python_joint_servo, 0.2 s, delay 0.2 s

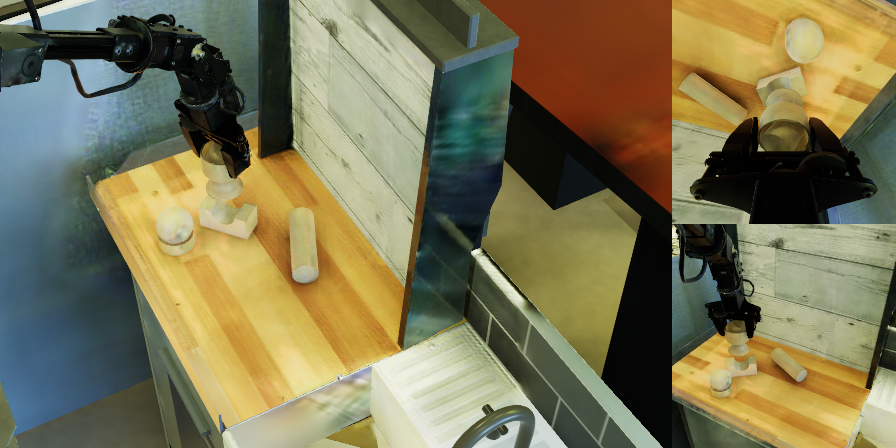R joints 28 24 6 -1 46 7, 351 183 109, 19 8 -98, -38 93 0, 48. Camera 74 -632 869, 32 62 -71, 89 -45 0
arm.servo_j([0.492, 0.424, 0.105, -0.015, 0.808, 0.115])
arm.gripper.move(0.048)

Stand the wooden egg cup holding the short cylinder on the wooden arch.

arm.servo_j([0.493, 0.439, 0.119, -0.020, 0.778, 0.119])
arm.gripper.move(0.040)
